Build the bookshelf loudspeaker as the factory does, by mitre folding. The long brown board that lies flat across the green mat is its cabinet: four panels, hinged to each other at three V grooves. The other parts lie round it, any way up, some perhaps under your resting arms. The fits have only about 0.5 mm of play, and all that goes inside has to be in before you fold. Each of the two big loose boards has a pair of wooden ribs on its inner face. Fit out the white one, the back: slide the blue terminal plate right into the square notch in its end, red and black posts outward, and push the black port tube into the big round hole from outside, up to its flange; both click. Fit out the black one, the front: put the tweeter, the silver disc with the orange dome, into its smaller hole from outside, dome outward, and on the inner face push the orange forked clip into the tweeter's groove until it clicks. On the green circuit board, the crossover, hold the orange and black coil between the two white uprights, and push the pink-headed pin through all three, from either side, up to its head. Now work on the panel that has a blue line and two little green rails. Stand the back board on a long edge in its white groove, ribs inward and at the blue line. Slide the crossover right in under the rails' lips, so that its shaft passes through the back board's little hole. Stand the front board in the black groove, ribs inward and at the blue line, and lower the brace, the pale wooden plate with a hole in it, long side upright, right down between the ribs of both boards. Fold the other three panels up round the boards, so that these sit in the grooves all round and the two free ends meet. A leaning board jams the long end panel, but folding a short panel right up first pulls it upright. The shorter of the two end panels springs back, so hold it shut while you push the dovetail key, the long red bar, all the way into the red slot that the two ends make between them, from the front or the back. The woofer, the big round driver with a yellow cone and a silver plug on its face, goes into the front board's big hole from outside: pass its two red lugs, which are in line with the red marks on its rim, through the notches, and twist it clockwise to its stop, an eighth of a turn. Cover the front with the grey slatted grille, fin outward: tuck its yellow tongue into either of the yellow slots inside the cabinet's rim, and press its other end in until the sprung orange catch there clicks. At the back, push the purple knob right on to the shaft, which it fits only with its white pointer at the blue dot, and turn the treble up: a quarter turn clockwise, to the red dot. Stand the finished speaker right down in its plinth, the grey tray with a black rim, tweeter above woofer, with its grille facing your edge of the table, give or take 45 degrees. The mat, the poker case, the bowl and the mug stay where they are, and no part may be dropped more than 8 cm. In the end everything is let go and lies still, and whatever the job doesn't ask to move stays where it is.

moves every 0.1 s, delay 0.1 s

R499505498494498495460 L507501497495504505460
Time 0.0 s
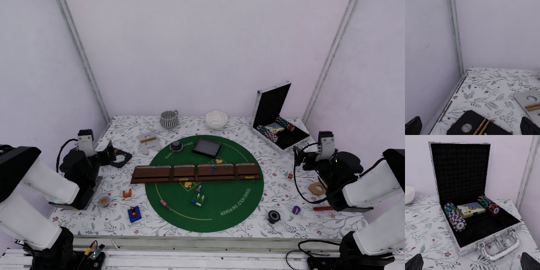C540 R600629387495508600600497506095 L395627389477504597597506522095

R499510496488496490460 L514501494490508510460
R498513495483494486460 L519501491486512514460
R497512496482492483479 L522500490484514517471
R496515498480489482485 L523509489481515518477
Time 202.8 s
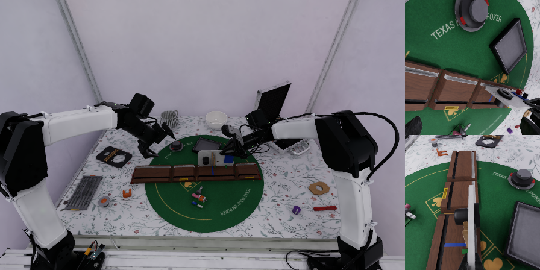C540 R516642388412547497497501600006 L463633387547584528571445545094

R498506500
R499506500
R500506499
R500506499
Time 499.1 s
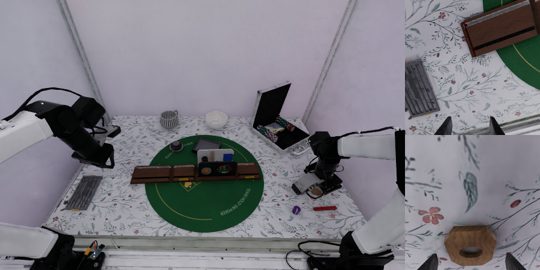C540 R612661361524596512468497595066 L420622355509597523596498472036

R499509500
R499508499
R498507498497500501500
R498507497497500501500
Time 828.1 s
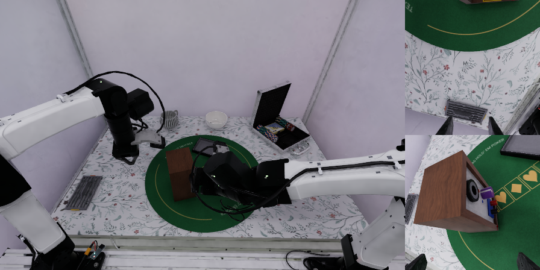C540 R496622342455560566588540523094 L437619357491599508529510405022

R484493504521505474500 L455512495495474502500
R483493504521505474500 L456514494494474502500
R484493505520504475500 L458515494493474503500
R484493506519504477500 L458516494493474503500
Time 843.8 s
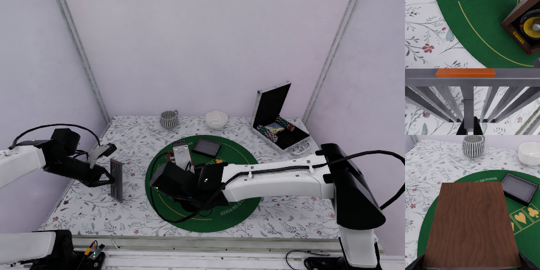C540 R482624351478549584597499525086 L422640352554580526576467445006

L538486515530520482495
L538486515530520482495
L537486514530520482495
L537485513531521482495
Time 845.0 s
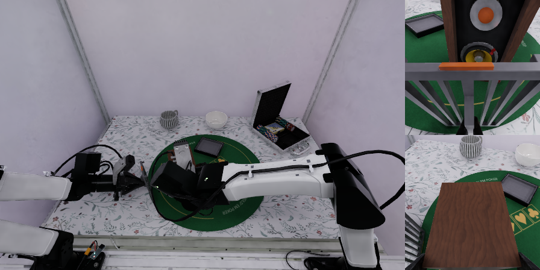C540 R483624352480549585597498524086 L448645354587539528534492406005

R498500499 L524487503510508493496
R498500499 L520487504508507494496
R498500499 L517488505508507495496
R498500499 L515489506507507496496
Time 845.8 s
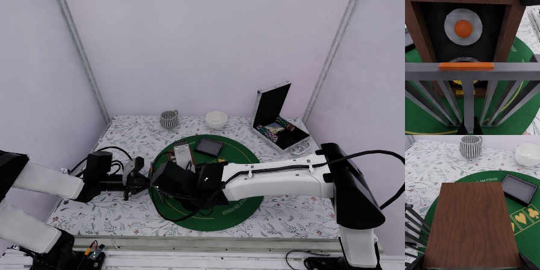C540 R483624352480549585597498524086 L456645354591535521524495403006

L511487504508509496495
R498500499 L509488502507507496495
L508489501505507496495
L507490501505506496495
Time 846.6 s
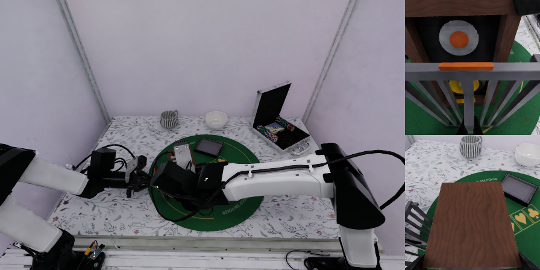C540 R483624352480549585597498524086 L459644354593533516518499402006

L502495501503501499495
L500498501
hold
hold
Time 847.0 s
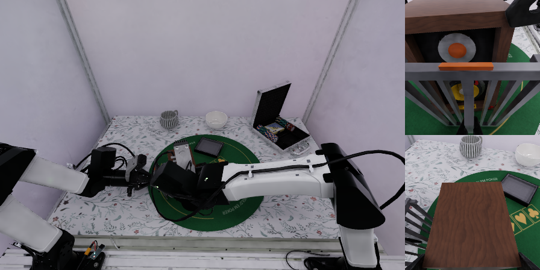C540 R483624352480549585597498524086 L460642355594530515515502401006

hold
hold
hold
hold
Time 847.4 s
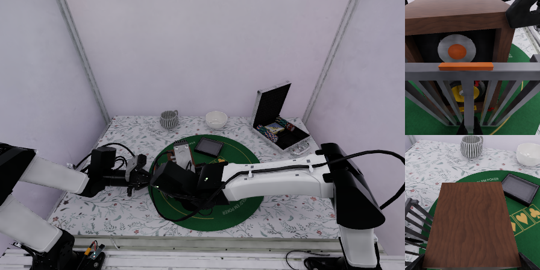C540 R483624352479549584597499525086 L460642355594530515515502401006

hold
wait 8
L501501501499500498495
L503500502500501497495
L504500504500501495495
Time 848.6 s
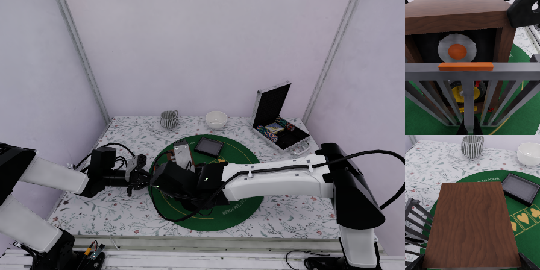C540 R483624352479549584597499525086 L460642355594530516516503401006

L506501504500502494495
L507500503499502495495
L509498501500502496495
L510495500500502496495
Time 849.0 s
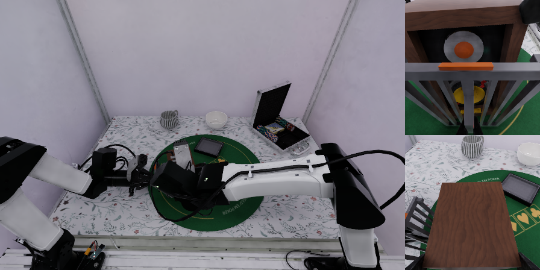C540 R483624352479549584597499525086 L460643357595528517517502401006

L511497501500502497495
L507500502
L504500503
L503499504
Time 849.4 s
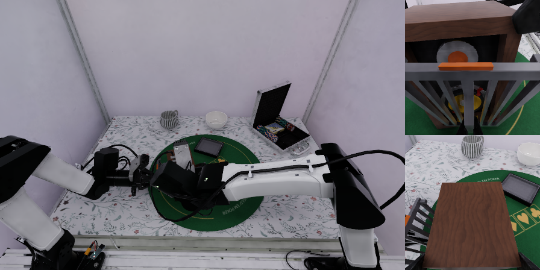C540 R483624352479549584597499525086 L463642356595526515515502401006

L502499504
L502500503
L502500504
L502500503
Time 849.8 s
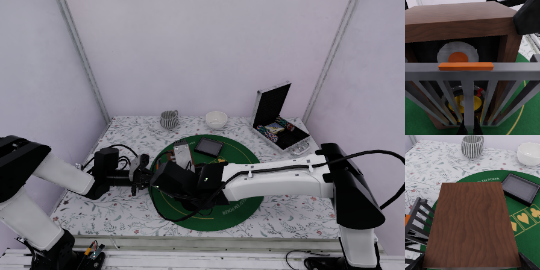C540 R483624352479549584597499525086 L463642356595526515515502401006

L502499503
L502497502
L501497502
L501498502
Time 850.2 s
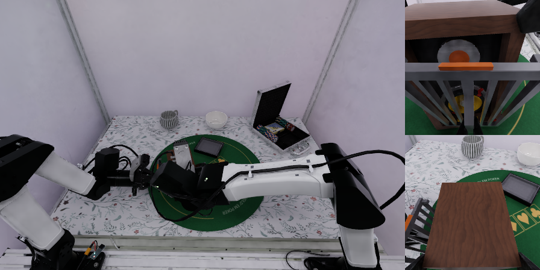C540 R483624352479549584597499525086 L463642356596525515515501401006

L500499502
hold
hold
hold
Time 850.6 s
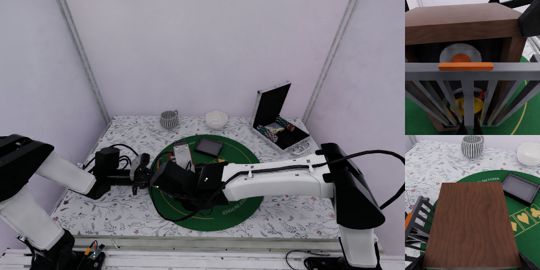C540 R483624352479549584597499525086 L463642357596525515515502401006

hold
L499500502
L499500504501500500495
L499500506
L499500505501500500495
L498500505501499500495
L497499506
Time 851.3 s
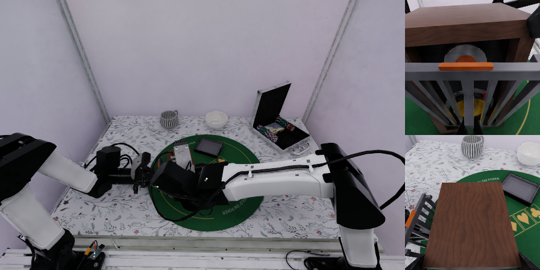C540 R483624352479549584597499525086 L464642358596525515515502401006

L497499505
L498499504501497500495
L498499504501496500495
L499499504500494500495
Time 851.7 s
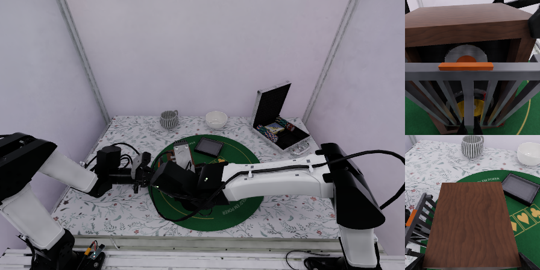C540 R483624352479549584597499525086 L464642358596525515515501401006

L499499504501493500495
L499499503501492500495
L498499503501492500495
L499499503501492500495
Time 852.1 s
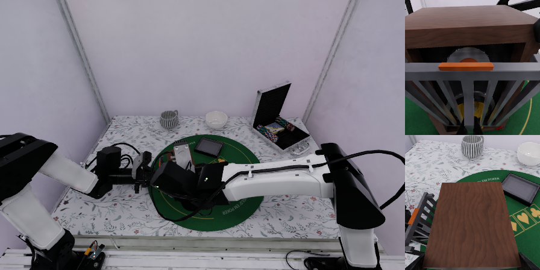C540 R483624352479549584597499525086 L465642358595525517518500402006

L499498502501491500495
L499498502501491500495
L499498501500492500495
L499498500500495500495
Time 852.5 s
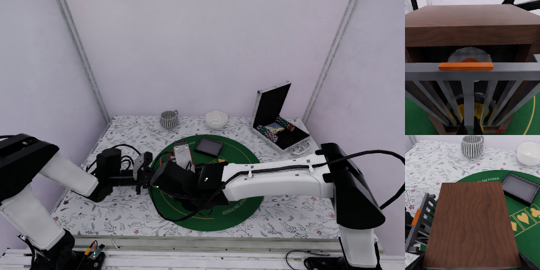C540 R483624352479549584597499525086 L465642358594525522523498403006

L498497499500496500495
L499497497
L499497498
L498497498
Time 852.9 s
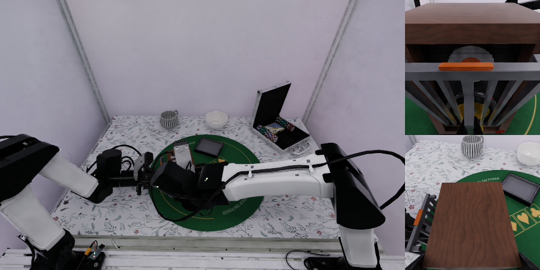C540 R483624352479549584597499525086 L466642358594526523525498403006

L498497498
L498497498
L498497498
L498497498
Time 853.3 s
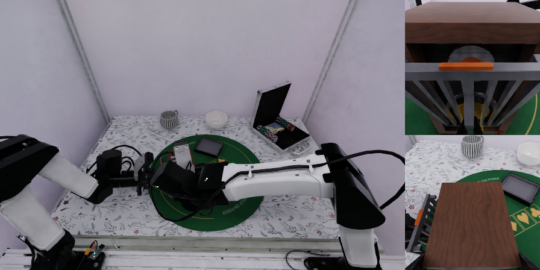C540 R483624352479549584597499525086 L466642358593526524526498403006

L498498499
hold
hold
hold
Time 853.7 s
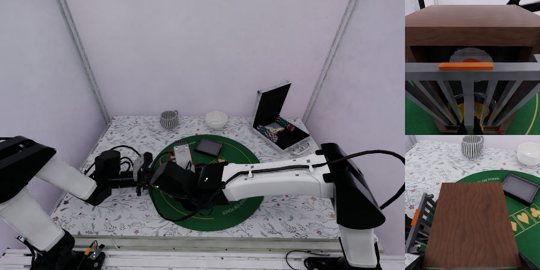C540 R483624352479549584597499525086 L465642358593525526527499404006

hold
L501501499
L501502499500501502495
L501503499
L501505500499500504495
L501507499498500505495
L501508499497500506495
L501509500497501506495
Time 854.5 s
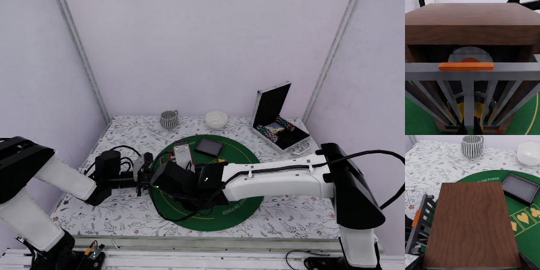C540 R483624352479549584597499525086 L465642358592527527528499404006

L502509500497501505495
L502508500497502505495
L502509499497501505495
L501508499496501505495
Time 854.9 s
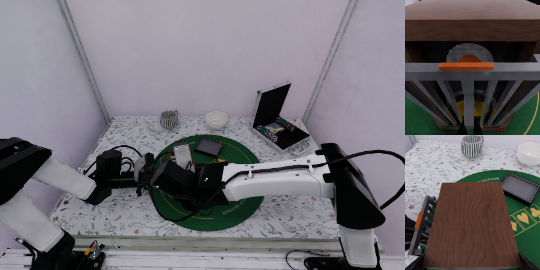C540 R483624352479549584597499525086 L465643358592530526528499404006

L501508499496501505495
L501508499496501504495
L500508499496501504495
L500508499496501504495
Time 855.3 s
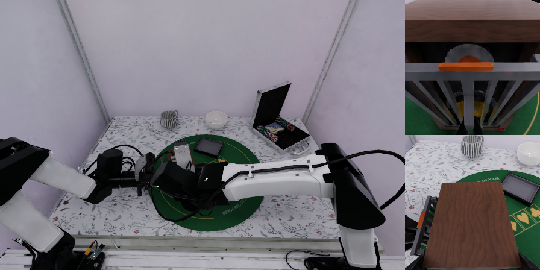C540 R483624352479549584597499525086 L466643358591531526528499404006

L500508499496501504495
L500508499497501503495
L499507498497500502495
L499506498497500502495
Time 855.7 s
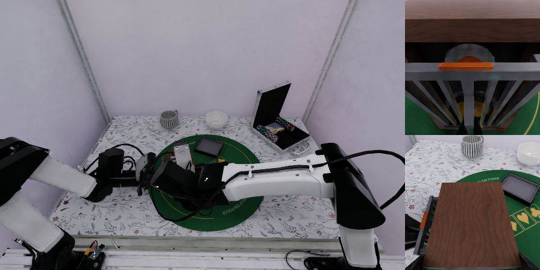C540 R483624352479549584597499525086 L466643358591532526527499404006

L499506498497500502495
L499506498497500502495
L498506498
L498506498
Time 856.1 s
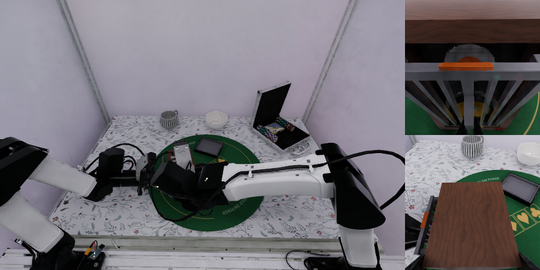C540 R483624352479549584597499525086 L466643358591533525527499404006

L498506498
L499506498
L499506498
L501503499498500502495
L502499500499501503495
L503499501499501504495
L503500500498500505495
L503500500498500505495
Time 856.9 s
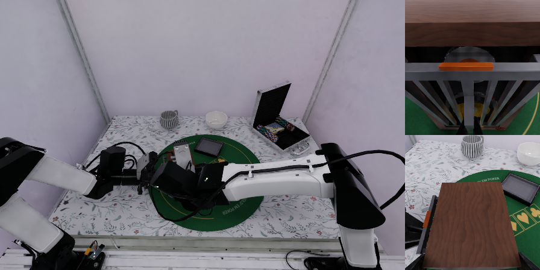C540 R483624352479549584597499525086 L467643358590536524526499403006

L503500500498499505495
L503500500498500505495
L503500500498499505495
L503500500498500505495
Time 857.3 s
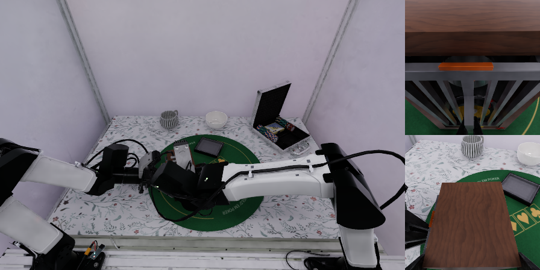C540 R483624352479549584597499525086 L467643359588540523526499403006

L503500500498499504495
L502500500498500504495
L502500500499499503495
hold
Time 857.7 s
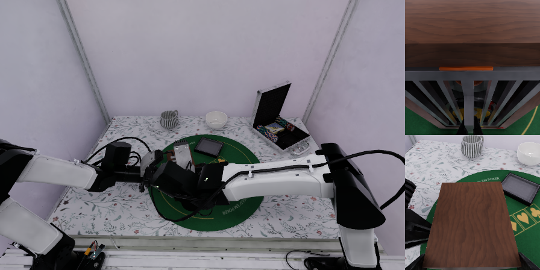C540 R483624352479549584597499525086 L468643359587545523526499403006

hold
hold
hold
R495499497499499502490 L503498500500500500495
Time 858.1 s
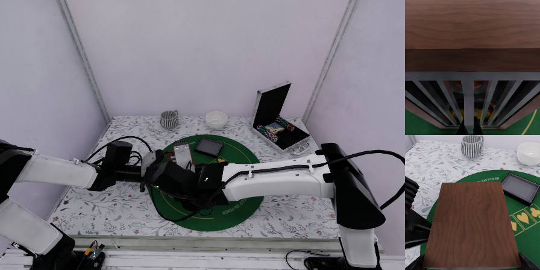C540 R483624352479549584597499525086 L468643359586545523526499403006

R490498493498497504490 L504496500501501500495
R485497489498495506490 L506493501
R480497486497494508490 L508491501503502499495
R480497486497494508490 L507491501503502498495
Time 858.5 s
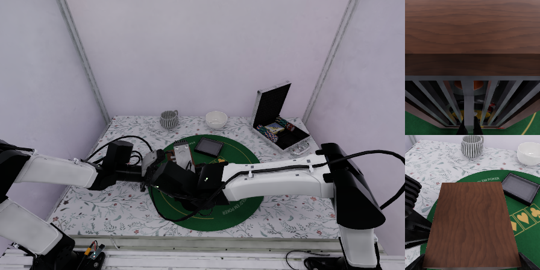C540 R483624352479549584597499525086 L469643359585547523526499404006

R480497487497494508490 L507491501503502498495
R480497487497494508490 L507492501503502498495
R480497487497494508490 L507492501503502498495
R480497487497494508490 L507492501503502498495
R484497490498495506490 L506493501502502498495
R488498492498497505490 L505494501
R491498495499498504490 L504495501502501499495
R492498495499498504490 L504495501
R494498497499499503490 L503496501
R496499498500499502490 L502497501501501499495
R498500500500500501490 L502498501
R501500501500501500490 L501499501500500500495
R501500502
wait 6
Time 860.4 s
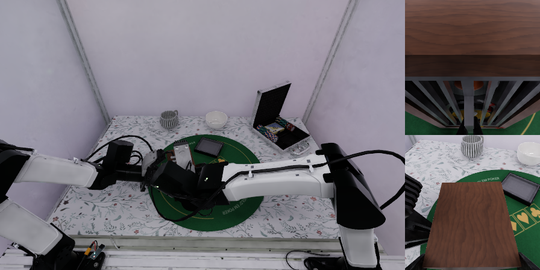C540 R483624351479550584597500525086 L469643359585547523526499403006

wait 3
R502501503501501499490 L500499500
R505501504501502498490 L499500500500500499495
R507502506502502497490 L498501500
R509502508502503497490 L497501499499499498495
R509502508502503497490 L497501499
R509502507502503497490 L497501499
R509502507502503497490 L498501499
R509502507502503497490 L498501499
R509502507502503497490 L498501499
R509502508502503497490 L498501499
R508502507502503497490 L498501498
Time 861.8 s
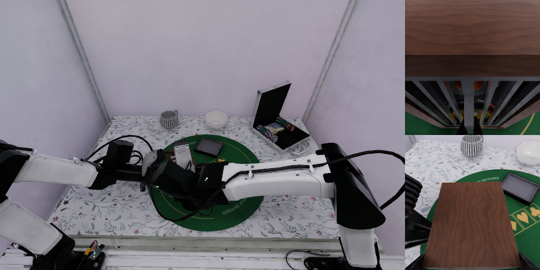C540 R483624351479550584597500525086 L469643359585547523526499403006

R508502507502503497490 L498501499
R508502507502503497490 L499501499
R508502506502502497490 L499501499
R507502504502502497490 L499501499
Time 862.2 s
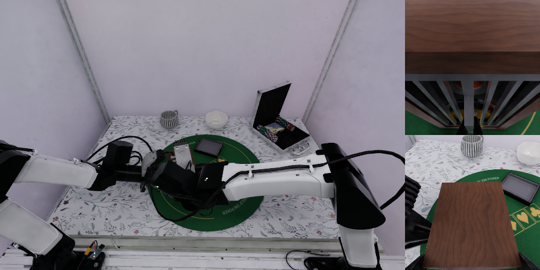C540 R483624351479550584597499525086 L469643359586546523527499404006

R504502502502501498490 L500500499500501500495
R502501500501501499490 L501500499
R499501499501500500490 L502499500
L502499500
hold
L502499500
L502499500
L502499500
L502499500
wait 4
L501499500501501501514
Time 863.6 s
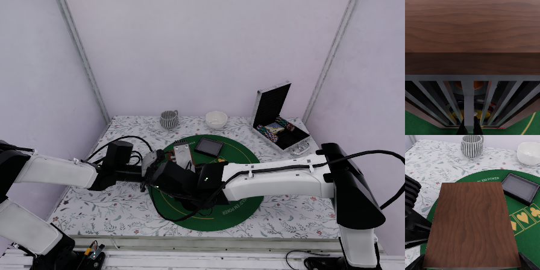C540 R483624351479550584597499525086 L469643359586546523527499404006

L501499500501501500513
L500499501501501500512
L502493504504500499500
L503489505506501498500
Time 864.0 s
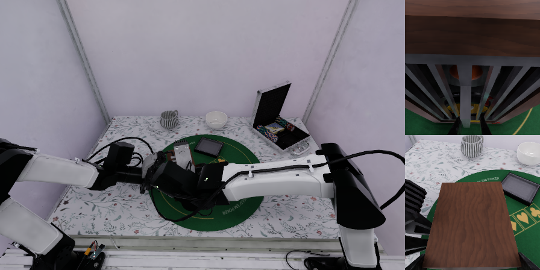C540 R483624351479550584597499525086 L468645358584549521527495404018

L503489504506501498500
L502489505505500498500
L502490505505500498500
L502490504505500498500
L502491504505500498500
L501493503503500498500
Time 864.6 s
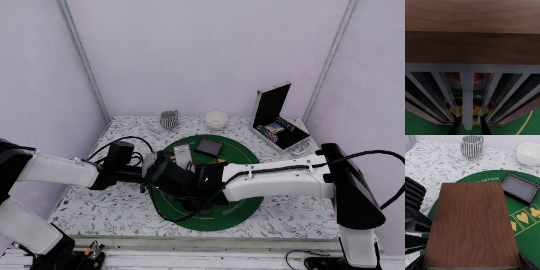C540 R483624351479549584597499525086 L468644358585548522526497404018

L501496502
hold
hold
hold
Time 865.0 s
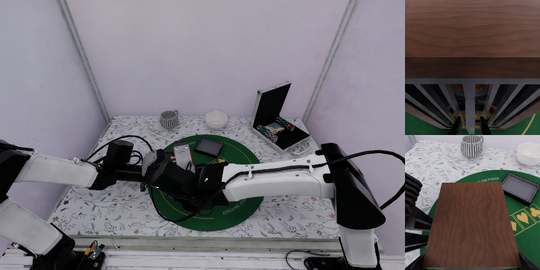C540 R483624351479549584597499525086 L469643359586546523526499404018

hold
R500500500500500500514 L496499499
R500500500500500500510 L492496499500499500500
R500500500500500500509 L486493497
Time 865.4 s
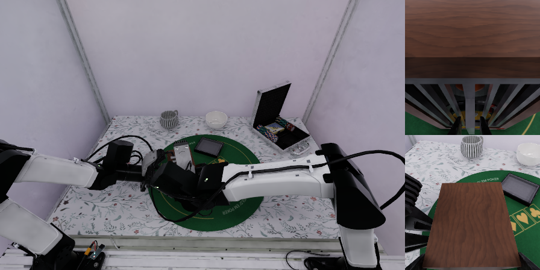C540 R483622352481546587597498522094 L469642359586546523526500403018

R498505496496498500500 L480493495
R497507495495497500500 L467495492497500502500
R497507495495497500500 L458499488495501503500
R497507495495497500500 L461504487494501504500
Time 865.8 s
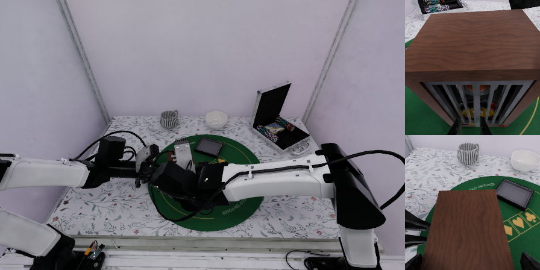C540 R484622353481545587598498522095 L464635360587543526527504404018

R497507501498498501500 L460505489494499501500
R497506507501498501500 L461506490494497498500
R497505510503499501500 L464507493494496496500
R494503516507499503500 L472510500496493492500
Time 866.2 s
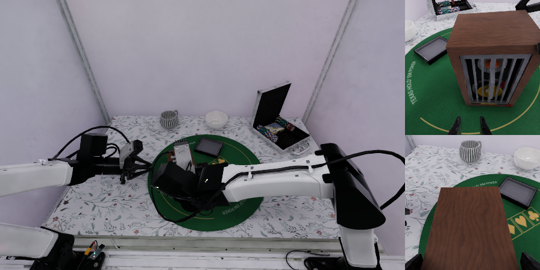C540 R483624353480546586597498524095 L450631363585540534534507406018

R491500522511499505500 L483514505496492489500
R492500519510500504500 L490515505496493490500
R493498519512501504500 L492510513497491489500
R493496518512501504500 L492505516499490488500
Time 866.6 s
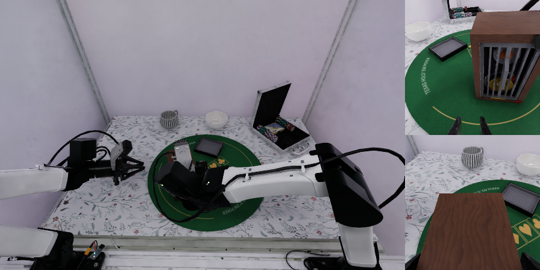C540 R481624357477540589597500525095 L446632365586533539540505408018

R495497518512501503500 L492506516499489488500
R497498516510502502500 L492507511498491490500
R498498514508502502500 L492504510499492492500
R499497510506502502500 L492503511499492493500
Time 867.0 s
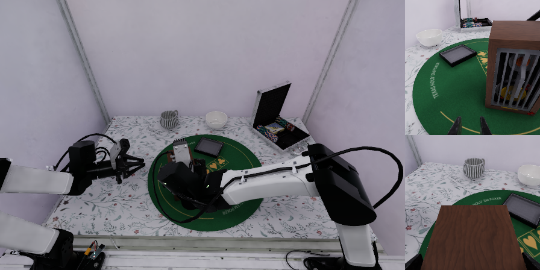C540 R480624361476532592597500526095 L445632369586523546546504411018

R500499509506502502500 L491507510498491494500
R500500509505502501500 L491511509496491494500
R501503509505502500500 L490512510496490494500
R501503509505502500500 L489511511497490494500
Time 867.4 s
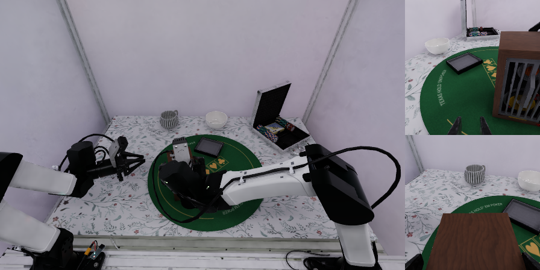C540 R479623362475528593597501526095 L445631371586518549549504413018

R502503508504502500500 L490511508496491496500
R502503506503502500500 L490510505496492497500
R502502505502502500500 L491509502495494498500
R502503505 L492512501494494499500
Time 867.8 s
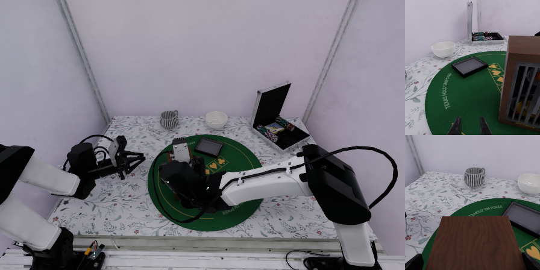C540 R479623363475526593597501526095 L444630374584513552552504415018

R502504505 L492515500493495499500
R502504504 L492516500493495500500
R502503503 L493514500493496500500
L495510500495497500500
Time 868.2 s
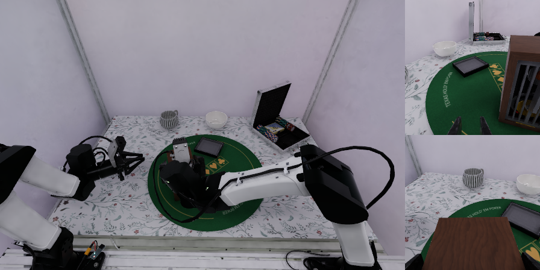C540 R479624364476525594597500525095 L443631373583514554554502416018

L498505500497498500500
L499504499
L500503499
L501502499
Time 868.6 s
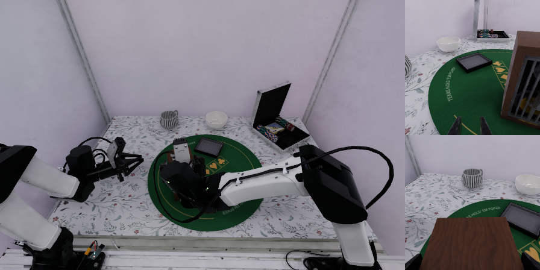C540 R479624364477525594597500524095 L442633374582515556557499418018

L501502499
L501502499
L501502499
hold
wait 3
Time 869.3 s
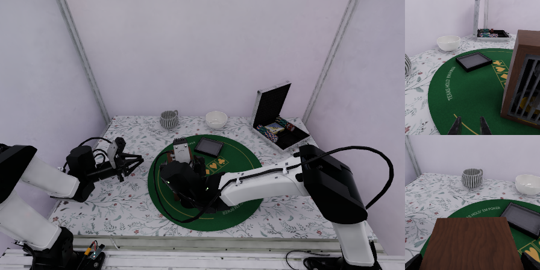C540 R479624364477525594597500524095 L442633374582516556557499418018

R500500499500500500478
R500500499500500500478
R500500500500500500485
R500500499500500500487
